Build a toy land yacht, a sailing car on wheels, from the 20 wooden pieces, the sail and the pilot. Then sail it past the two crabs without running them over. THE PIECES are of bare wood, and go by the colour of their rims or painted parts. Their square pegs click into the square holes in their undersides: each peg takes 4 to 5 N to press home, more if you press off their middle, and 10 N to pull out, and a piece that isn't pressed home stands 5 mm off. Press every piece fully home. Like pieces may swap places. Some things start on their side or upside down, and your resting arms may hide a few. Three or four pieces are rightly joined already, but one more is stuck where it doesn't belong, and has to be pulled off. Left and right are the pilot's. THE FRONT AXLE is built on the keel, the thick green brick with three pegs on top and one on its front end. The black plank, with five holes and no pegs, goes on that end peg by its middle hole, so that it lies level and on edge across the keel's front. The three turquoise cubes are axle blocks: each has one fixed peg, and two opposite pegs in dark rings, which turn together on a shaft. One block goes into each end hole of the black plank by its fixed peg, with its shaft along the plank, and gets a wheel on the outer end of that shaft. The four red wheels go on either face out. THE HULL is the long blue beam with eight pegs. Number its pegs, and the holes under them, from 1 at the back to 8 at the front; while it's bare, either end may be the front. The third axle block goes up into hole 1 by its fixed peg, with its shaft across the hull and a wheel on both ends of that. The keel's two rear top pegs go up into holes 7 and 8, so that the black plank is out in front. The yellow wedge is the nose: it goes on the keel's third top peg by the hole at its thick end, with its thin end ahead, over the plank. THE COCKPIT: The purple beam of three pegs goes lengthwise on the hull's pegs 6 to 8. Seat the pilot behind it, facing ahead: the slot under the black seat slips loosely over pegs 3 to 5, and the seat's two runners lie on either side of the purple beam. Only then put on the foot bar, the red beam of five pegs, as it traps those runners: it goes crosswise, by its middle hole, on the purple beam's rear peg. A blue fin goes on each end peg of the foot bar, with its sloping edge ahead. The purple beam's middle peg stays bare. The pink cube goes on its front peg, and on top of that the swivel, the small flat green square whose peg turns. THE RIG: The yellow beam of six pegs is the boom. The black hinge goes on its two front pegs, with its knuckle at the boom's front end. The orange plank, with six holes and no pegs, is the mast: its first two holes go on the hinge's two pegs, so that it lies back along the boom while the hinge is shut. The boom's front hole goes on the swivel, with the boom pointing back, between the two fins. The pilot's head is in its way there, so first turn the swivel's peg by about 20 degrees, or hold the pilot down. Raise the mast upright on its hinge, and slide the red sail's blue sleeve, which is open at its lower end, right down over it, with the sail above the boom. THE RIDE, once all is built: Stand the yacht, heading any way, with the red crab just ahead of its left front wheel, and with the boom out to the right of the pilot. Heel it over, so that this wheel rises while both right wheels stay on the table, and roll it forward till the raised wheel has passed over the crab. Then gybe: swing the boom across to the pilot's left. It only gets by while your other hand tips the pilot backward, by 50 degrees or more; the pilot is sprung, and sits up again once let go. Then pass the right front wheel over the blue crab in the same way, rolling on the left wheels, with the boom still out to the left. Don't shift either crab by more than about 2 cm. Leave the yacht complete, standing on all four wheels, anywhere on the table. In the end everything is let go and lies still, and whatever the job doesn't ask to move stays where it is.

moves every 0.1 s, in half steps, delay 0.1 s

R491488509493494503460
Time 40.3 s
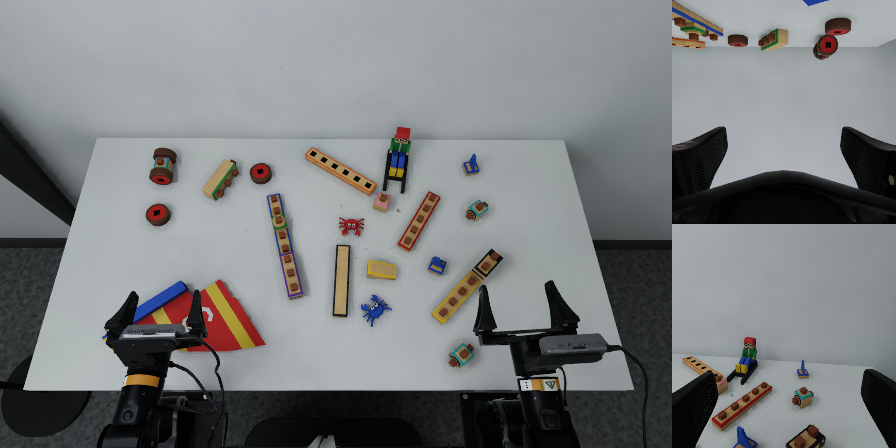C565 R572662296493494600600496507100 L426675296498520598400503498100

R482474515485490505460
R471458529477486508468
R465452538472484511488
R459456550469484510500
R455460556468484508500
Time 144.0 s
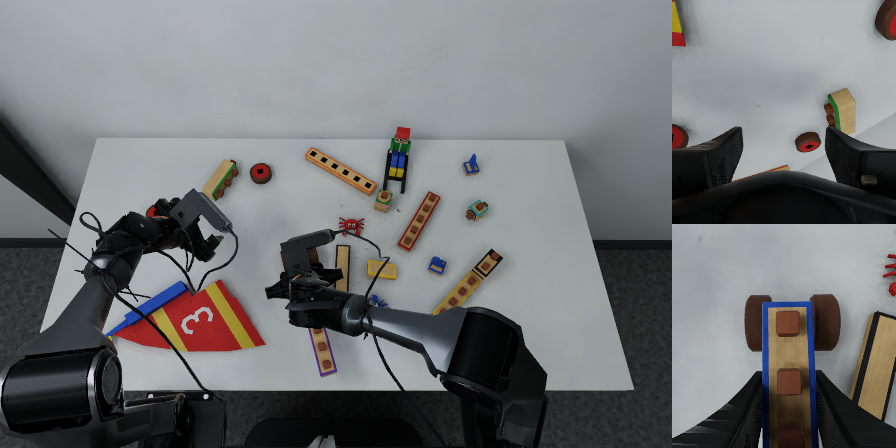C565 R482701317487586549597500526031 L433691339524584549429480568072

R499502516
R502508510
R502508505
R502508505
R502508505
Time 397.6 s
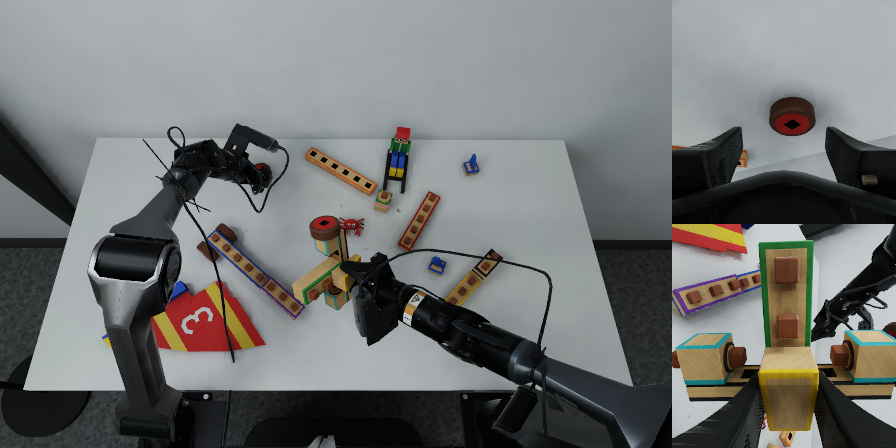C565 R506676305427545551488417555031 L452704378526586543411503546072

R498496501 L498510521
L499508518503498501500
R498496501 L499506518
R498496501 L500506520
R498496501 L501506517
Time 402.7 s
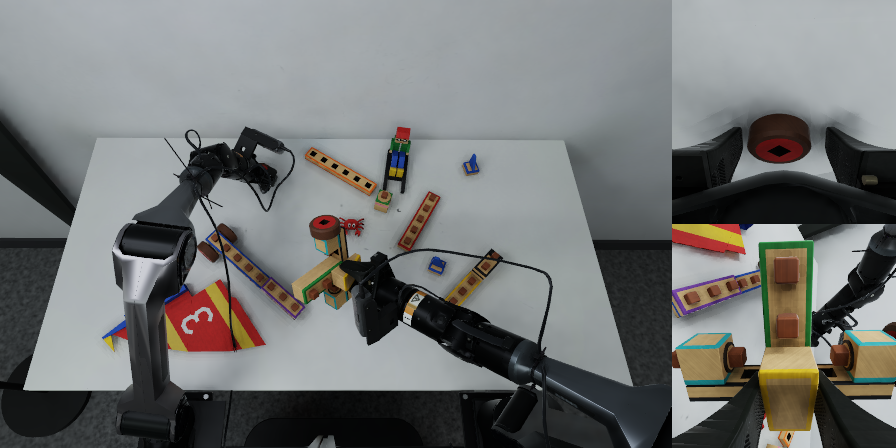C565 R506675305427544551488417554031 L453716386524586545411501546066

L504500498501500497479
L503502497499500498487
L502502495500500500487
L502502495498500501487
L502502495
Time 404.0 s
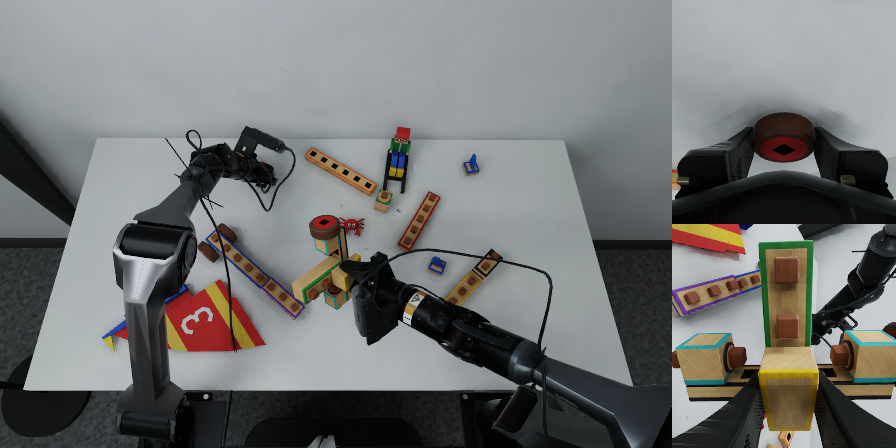C565 R506675305427544551488417554031 L453716386525585546411501545051

L500502496
L500502496
L500502496
L500502496
L500502496
L500502496
L500502496
L500500496
L500500496
L500502496
L500500496
L500500496
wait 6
L498470501503502501490
L496440502506504504490
L497436503507502506490
L493428510519506513490
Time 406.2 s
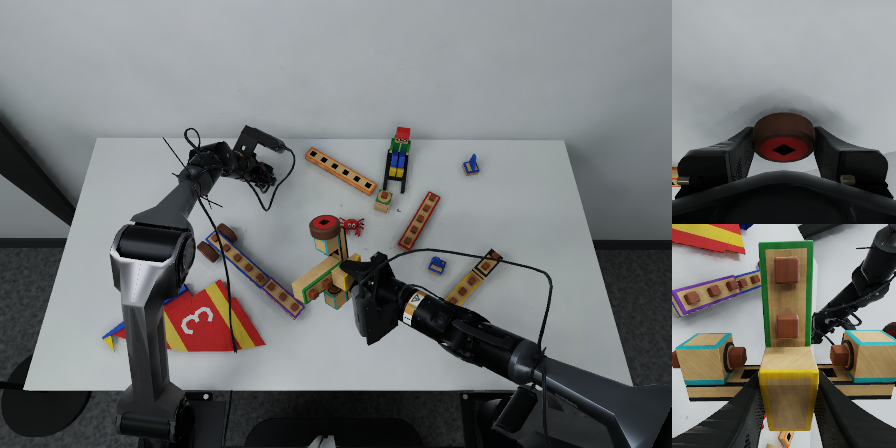C565 R506675305427544551488417554031 L453712385524586545412500547051

L491424515528510522490
L492420517537514527490
L493416519541516527490
L497414517543518527490
L503410516543520527490
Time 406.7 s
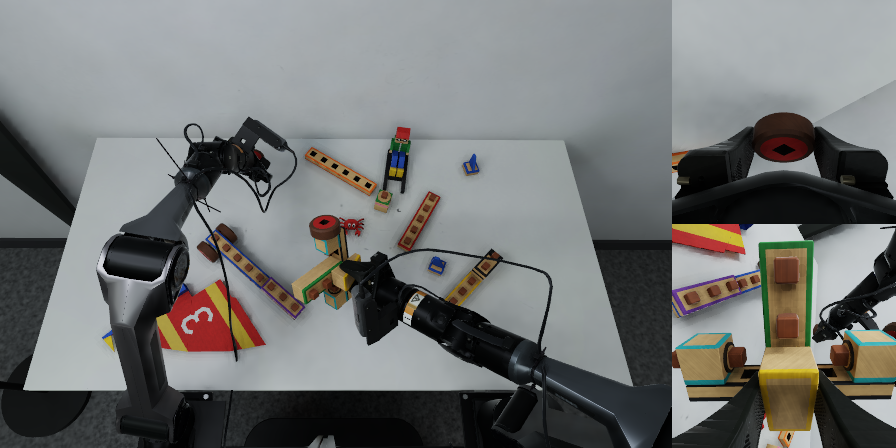C565 R506675305427544551488417554031 L452699385516581557418478553051

L510406513543522527490
L518404510545524526490
L524404504543524522490
L529402500544526519490
L535402495543528518490
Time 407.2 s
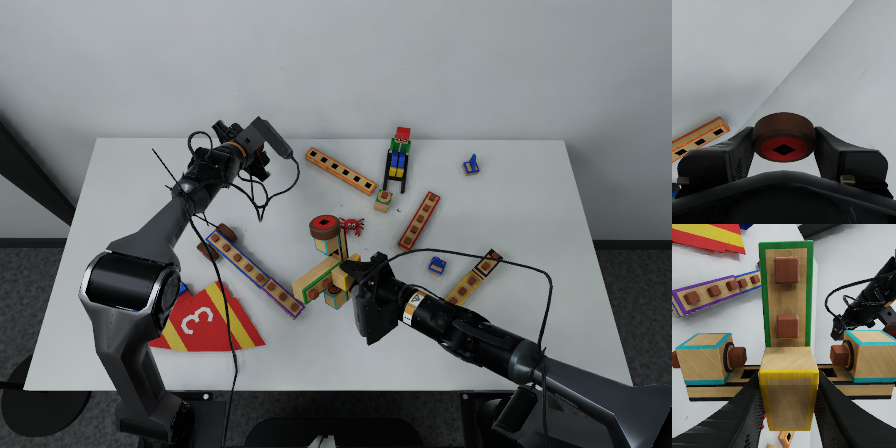C565 R506675305427544551488417554031 L454684384513567573434450557051

L540402491543530518490
L545404484543532518490
L549406478542532516490
L535432486531524510490
R514498511495508502490 L538434483528524509490
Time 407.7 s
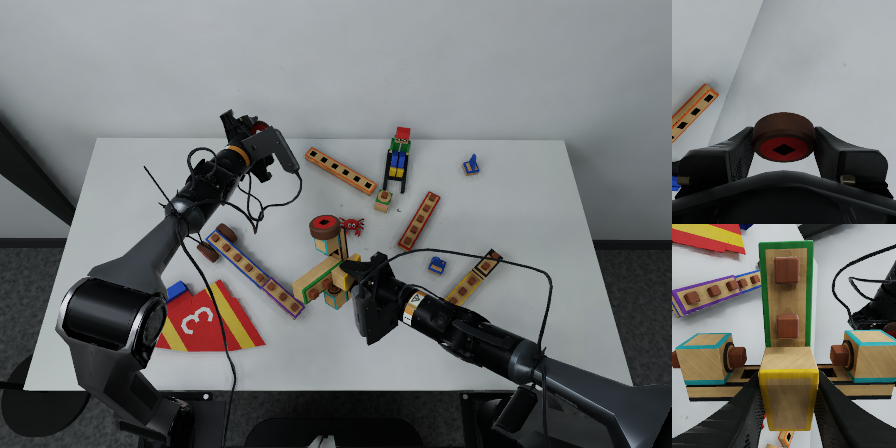C565 R506675305427544551488417554031 L461668380521550584454430554051

R529496520487518506490 L543432474531526510490
R527498516486518504490 L538442478526522508490
R537486523484524509490 L546436470528528509490
R544474528481530515490 L552432461530532508490
R550466532479536521490 L560430448533536509490
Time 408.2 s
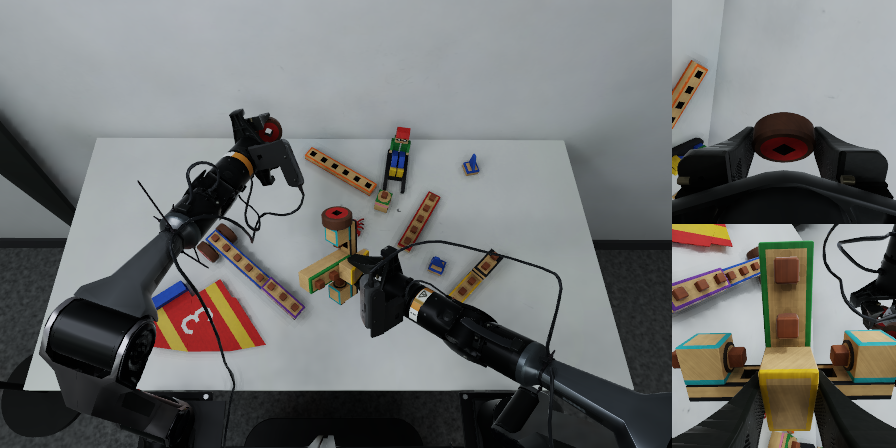C565 R509673308430543556498420560031 L468660374531540586468419549051

R551466530475536522490 L564432442532538507490
R540480519481526515490 L550446455526530504490
R537486514480524514490 L548452452524530504490
R539486513479524516490 L549454444524532504490
R534488511481522515490 L545458449521528502490
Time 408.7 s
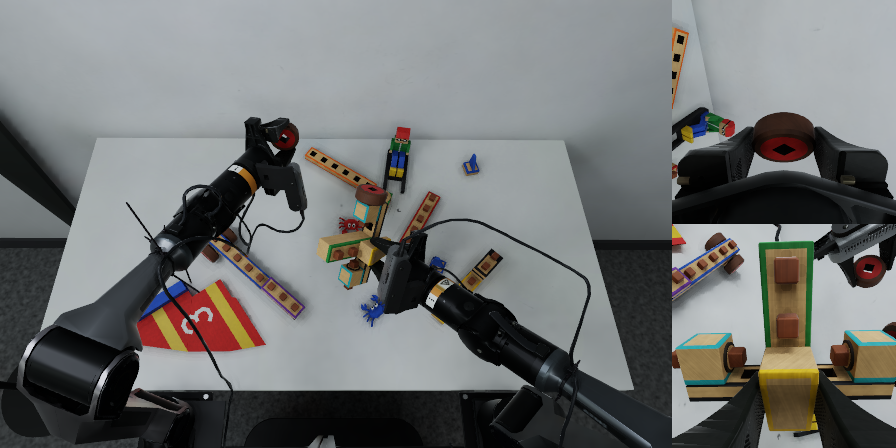C565 R517665312436541565522429567031 L477651364547529583486409540051

R533488509480522518490 L547458443521530502490
R534490507476522520490 L550460436520532504490
R530492504477520517490 L545464440517530503490
R529494500476520520490 L544468434517530503490
R530494497476520520490 L544472427517532503490
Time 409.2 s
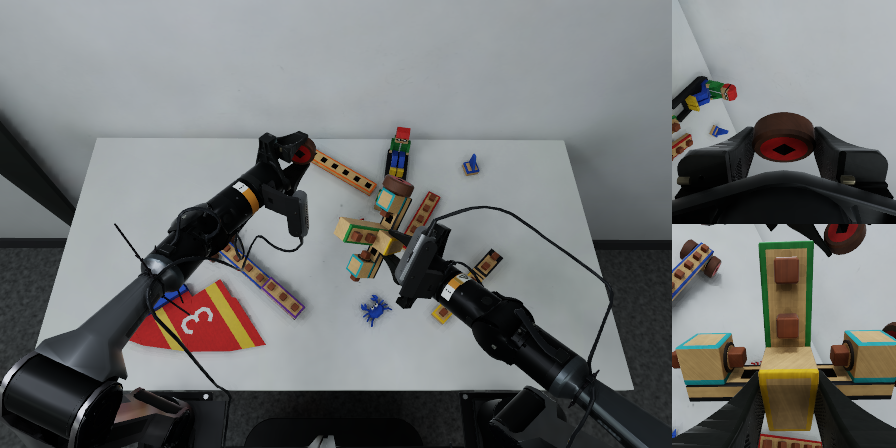C565 R523661314440542569540442570031 L485646353561523576498405531051

R528496498478520519490 L541476431517530503490
R527496496476518520490 L541478426517532503490
R526498495474518521490 L540480420518534505490
R523498494477516517490 L536482424515534504490
R520500491474516521490 L534486421515534504490
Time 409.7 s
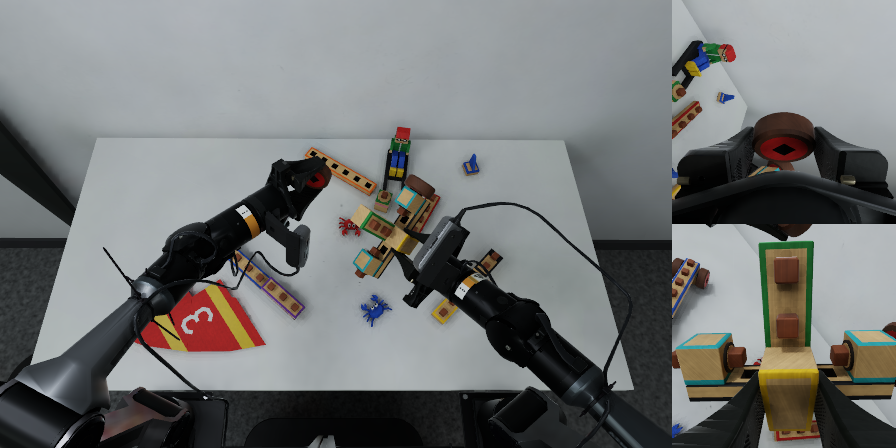C565 R527658314443543570557459571031 L492644339574520564509403521051

R519500489473516523490 L533490414513534505490
R517500490475514522490 L531492418511532504490
R514500487475514522490 L527496415511534506490
R512500483475512522490 L524500412511534506490
R510500484477510522490 L522502413509534505490
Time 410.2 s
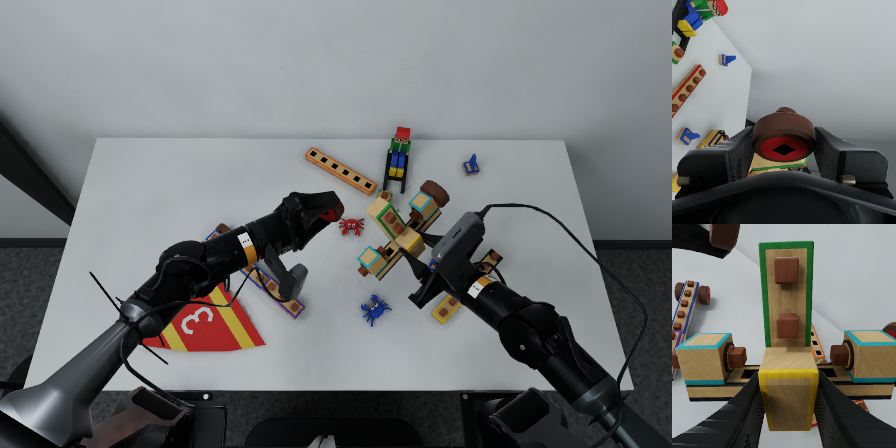C565 R531656312444544570569479569031 L497644323585521549518402510051

R510500482475510522490 L519504412509534505490
R507500481475508522490 L516508409507534506490
R504500480475508522490 L514510410507534506490
R502500479477506522490 L512510415505532506490
R500500480478506519490 L508510426504528505490
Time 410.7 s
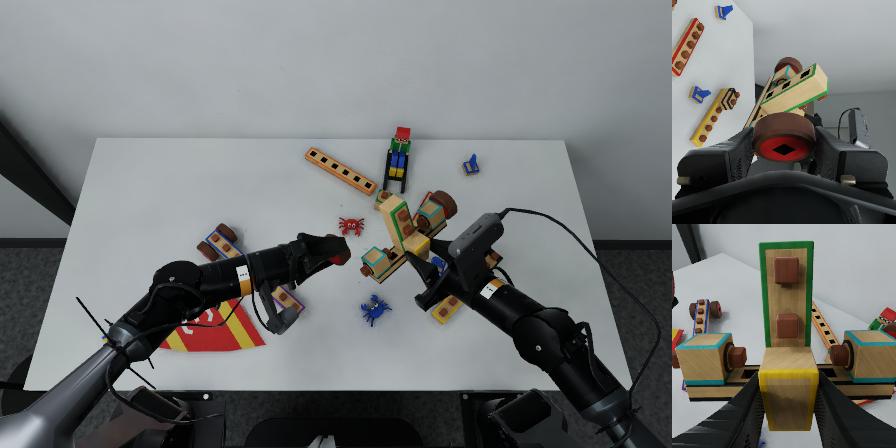C565 R533655310442545568576501565031 L499647306592524531526403499051

R498500481481504517490 L506508436502524504490
R497502484484504514490 L505506447501520502490
R498504486487502510490 L504504456501518502490
R499506489490500507490 L504500470500512500490
R497508488491500504490 L511498482499510498490
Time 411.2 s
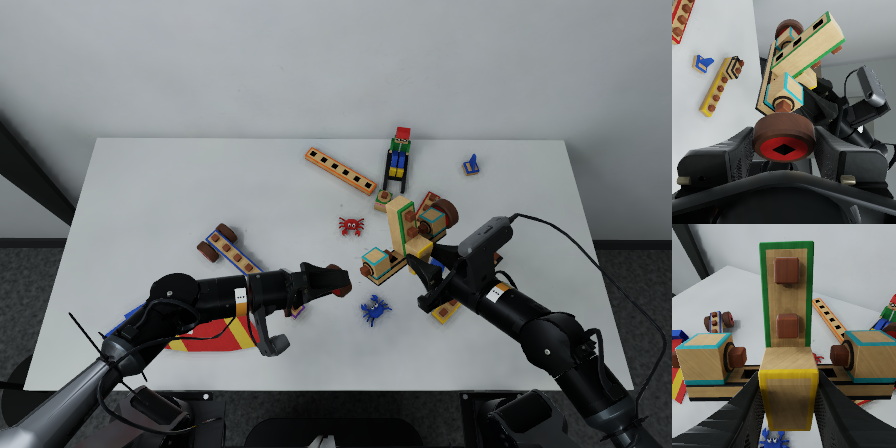C565 R533653308439544566578514561031 L500650296594528519530405492051

R495508489492498502490 L517498490499508498490
R492508488492498502490 L520500495499508498490
R492508488493498499490 L522502501499506498490
R492508488493498499490 L522500505499506498490
R495506489 L523496507
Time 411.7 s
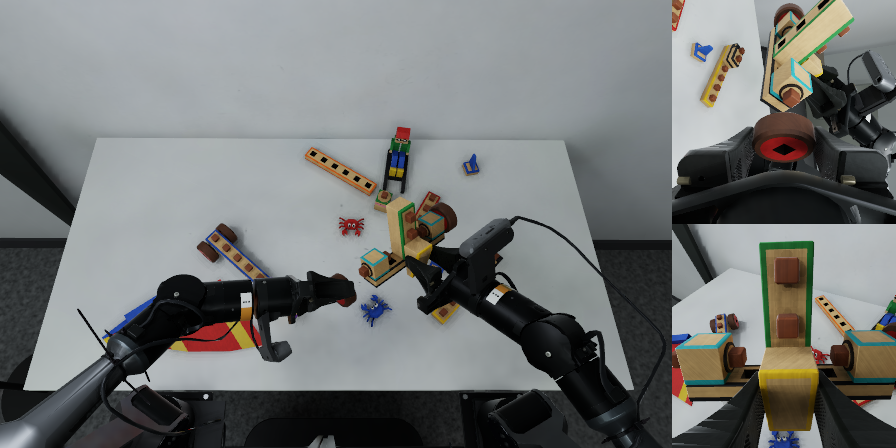C565 R532653307439544566578519560031 L502652293595529514531405490051

R496504491 L518494510
R498504495 L513492509
R498504496 L509490509
R499504498 L507488510
R499504498 L507488510
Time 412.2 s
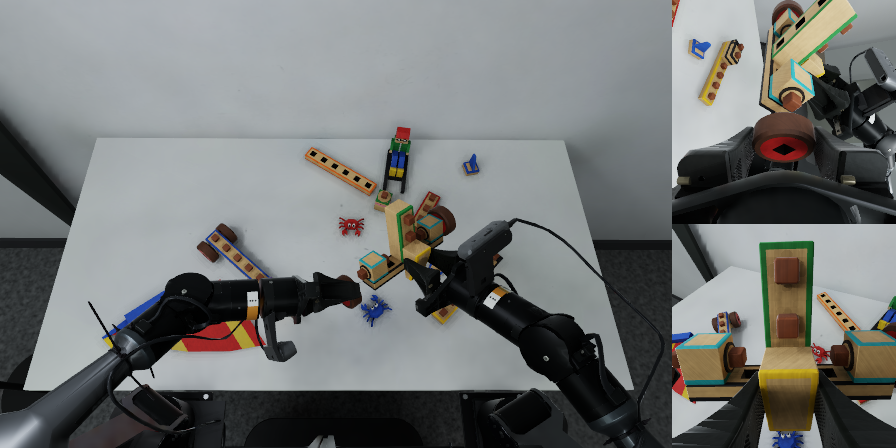C565 R531653306439545565578520560031 L504652293595530512531405489051

R499504498 L507488510
R499504498 L507490510
R499504498 L506490508
R499504498 L505492506
R499504498 L505494506
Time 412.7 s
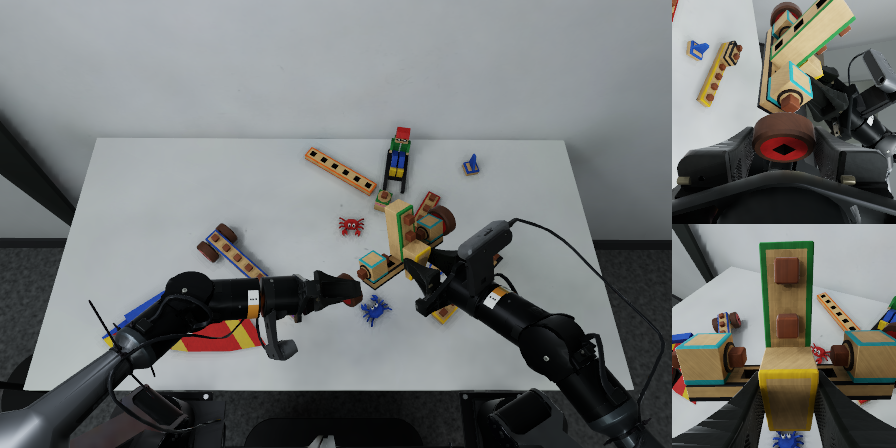C565 R531653306439545565578520560031 L504652294595529512530405489051

R498504496 L505494506
R498504496 L503494507
R499506498 L502494505
R499506498 L504494505
R499504498 L502492505
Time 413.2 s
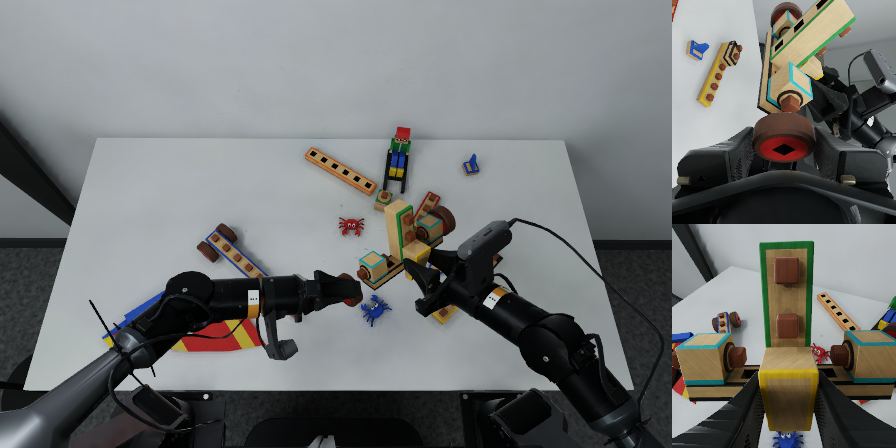C565 R531653306439545565578520560031 L504652294595529512530405490051

R499504498 L502492505
R499506498 L504494505
R499506498 L504494505
R499506498 L502494505
R501506497 L502494505
R499506498 L502494505
R498506496 L502494505
R498506496 L502494505
R498506496 L502494505
R499506498 L502494505
R499506498 L502494505
R499506498 L502496504
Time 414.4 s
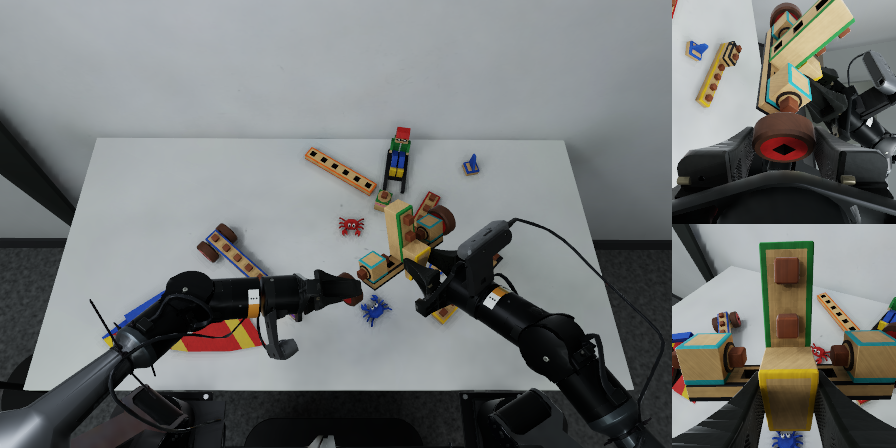C565 R531653306439545565578519560031 L504652294595529512530405490051

R498506496
R499506498
R499506498
R501506497 L499496503499502503490
R498506496 L499494503499502507490
R498506496 L498494501498502510490
R498506496 L496496502497502512490
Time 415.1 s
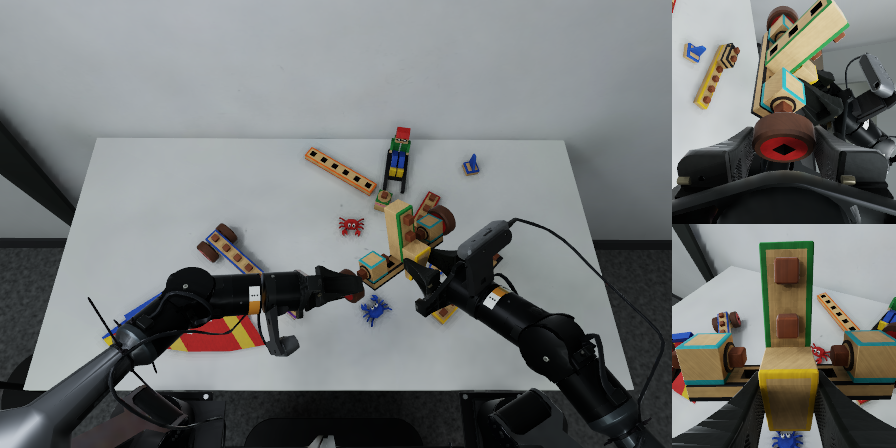C565 R531653306439545565578519560031 L505650295595529512531405490051

R499506498 L500500504498502510490
R501506497 L506504508498500505490
R501506497 L508506507
R499506498 L508506507
R498506496 L508504507
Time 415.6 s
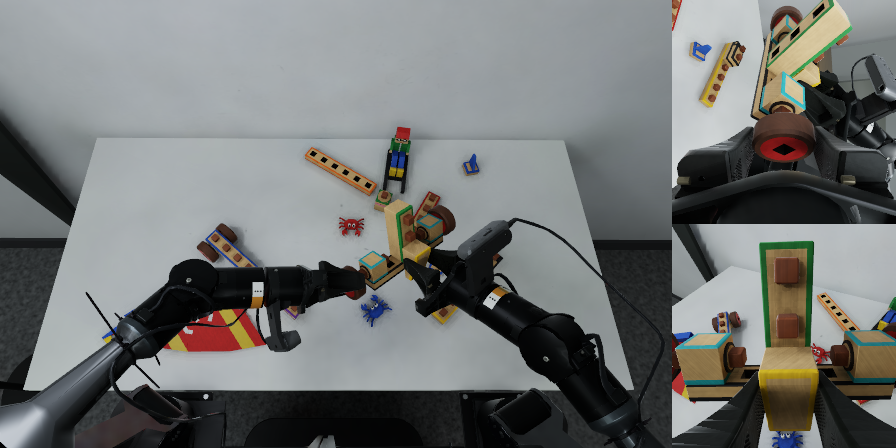C565 R531653306439545565578519560031 L506650296594533511534406491051

R498506496 L507502506
R498506496 L503502503
R499506498
R499506498
R499506498
R498506496
R498506496
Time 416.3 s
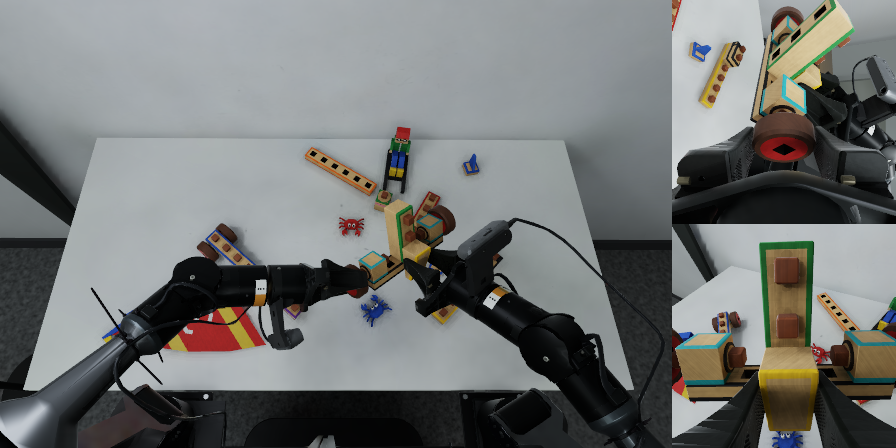C565 R531653306439545565578519560031 L506650297594533511534407491051

R499506498
R501506497
R501506497
R498506496
R498506496
R498506496
R499506498
R501506497
R501506497
R498506496
R498506496
R499506498
R499506498
R499506498
R498506496
R498506496
R498506496
R501506497
R501504497
R499506498
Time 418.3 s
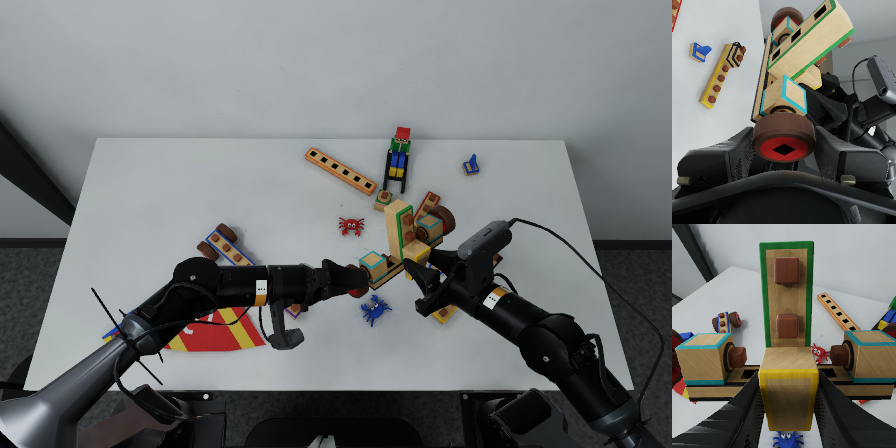C565 R531653306439545565578520560031 L506650297594534511535407491051

R498506496
R498506496
R499506498 L501500502
R501506497 L502502504
R501506497
R499506498
R498506496
R498506496
R499506498
R501506497
R501506497
R499506498
R498506496
R498506496
R498506496
R499506498
R501504497
R501506497
R499506498
R498506496
R498506496
R499506498
R501504497
R501506497
R499506498
R498506496
R498506496
R499506498
R499506498
R501506497
R499506498
R498506496
R498506496
R498506496 L500500500502500499490
R499506498
R501506497 L501502502
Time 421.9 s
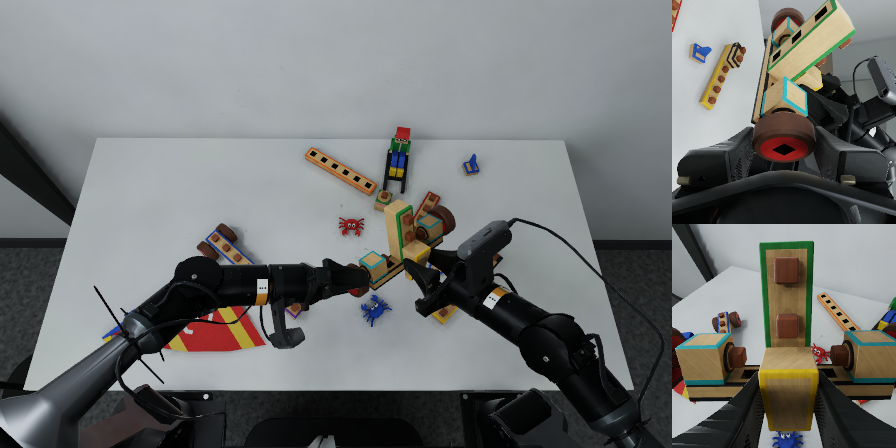C565 R531653306439545565578519560031 L507650297594533511534407491051

R501506497 L501502502
R499506498 L502504504
R499506498 L503504503
R498506496 L503502503
R498506496 L503502503
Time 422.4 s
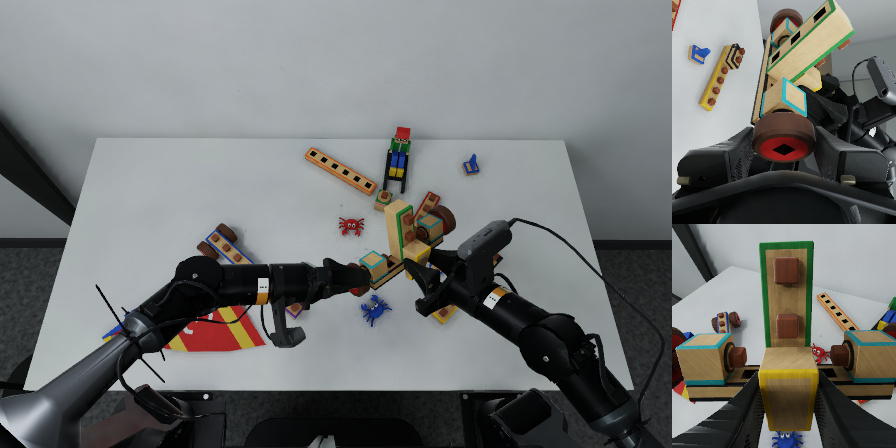C565 R531653306439545565578519560031 L507651298594533511534407490051

R498506496 L503500503
R499506498 L502500504501498497490
R499506498
R499506498
R500508496
